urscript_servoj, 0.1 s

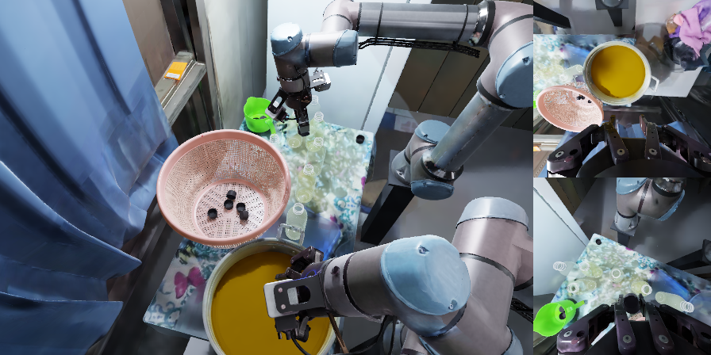R joints 91 -93 98 -83 -91 -20, 410 -170 286, -21 -2 -98, -35 93 6, 32. L joints 72 -127 112 -103 -82 -14, 372 359 442, 50 -2 -86, 4 100 0, 52. Camera 356 505 1036, 13 -53 -84, -97 -24 0
servoj([1.5865, -1.6171, 1.7083, -1.4419, -1.5846, -0.3419]) # right
rq_move(162) # right
servoj([1.2518, -2.2194, 1.9460, -1.7970, -1.4297, -0.2415]) # left
rq_move(102) # left

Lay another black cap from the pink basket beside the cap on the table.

servoj([1.3806, -1.9160, 2.0717, -1.5414, -1.5928, -0.2649]) # right
rq_move(254) # right
